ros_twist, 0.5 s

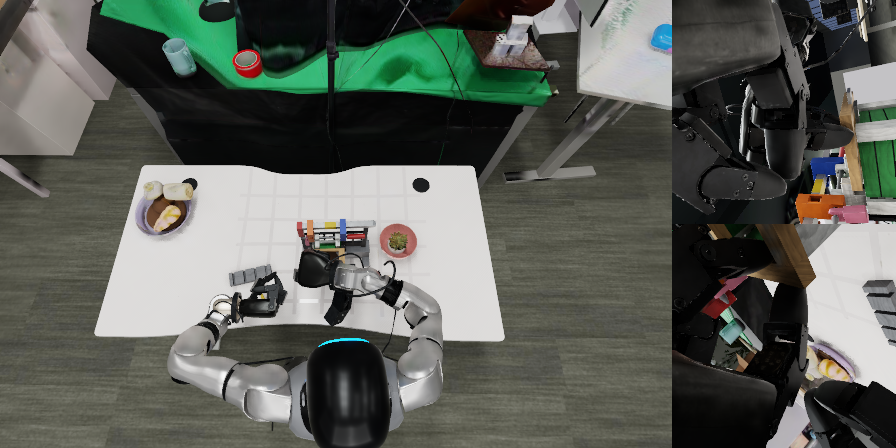R 299 56 158, 46 2 -89, -1 100 2, 14, tips -8 77 126, 2 101 124, -44 50 62. L 282 147 188, 91 -41 -4, 39 83 40, 2, tips -14 -79 123, -8 -87 118, -52 -47 58. Camera 1 3 1077, 42 -2 -91, -8 -100 -2

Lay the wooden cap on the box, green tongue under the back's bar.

right_twist: {linear: {x: 0.001, y: 0.000, z: 0.000}, angular: {x: -0.01, y: 0.01, z: 0.00}}
right_gripper: {position: 0.000}
right_thumb: {thumb_x: 0.000, thumb_y: 0.000, thumb_z: 0.000}
right_index: {index_x: 0.000, index_y: 0.000, index_z: 0.000}
right_middle: {middle_x: 0.000, middle_y: 0.000, middle_z: 0.000}
left_twist: {linear: {x: 0.000, y: 0.000, z: 0.000}, angular: {x: 0.00, y: 0.00, z: 0.00}}
left_gripper: {position: 0.000}
left_thumb: {thumb_x: 0.000, thumb_y: 0.000, thumb_z: 0.000}
left_index: {index_x: 0.000, index_y: 0.000, index_z: 0.000}
left_middle: {middle_x: 0.000, middle_y: 0.000, middle_z: 0.000}
